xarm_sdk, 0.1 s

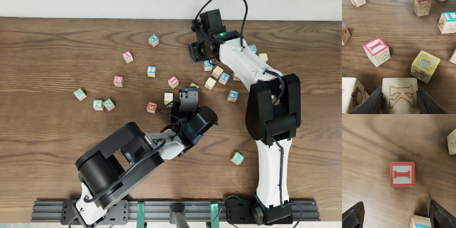R 558 -86 68, 47 16 -87, 31 -95 0, 59. L 369 -29 60, 88 1 -48, 1 -100 -1, 30. Camera 62 34 787, 32 -2 -95, 0 -100 2
right.set_servo_cartesian([558.2, -85.6, 67.8, -179.8, -29.9, 17.9])
right.set_gripper_position(513)
left.set_servo_cartesian([368.6, -29.1, 59.6, -178.3, -61.1, -1.0])
left.set_gripper_position(258)

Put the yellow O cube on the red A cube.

right.set_servo_cartesian([558.3, -85.9, 67.9, -179.8, -30.0, 17.9])
right.set_gripper_position(517)
left.set_servo_cartesian([373.7, -30.9, 56.5, -180.0, -61.4, 0.1])
left.set_gripper_position(120)
